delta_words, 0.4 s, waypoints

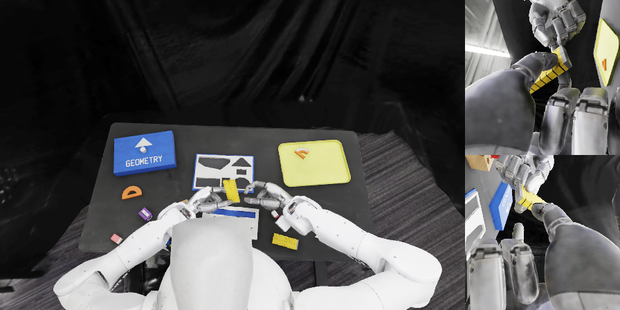R 51 969 296, -98 18 -10, -2 -56 -83, 26, tips -44 -80 198, -43 -112 197, -22 -77 99, -3 -78 93, 16 -85 82. L -4 977 288, 100 3 -8, 5 56 83, 9, tips -43 83 193, -45 99 192, -28 75 100, -8 77 94, 9 86 86. Camera 1154, 0 90 43, 100 0 0

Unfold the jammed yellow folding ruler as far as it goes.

R right 0 open 1 L left 2 down 2 away 2 ccw 1 close 9t500500500r500500500
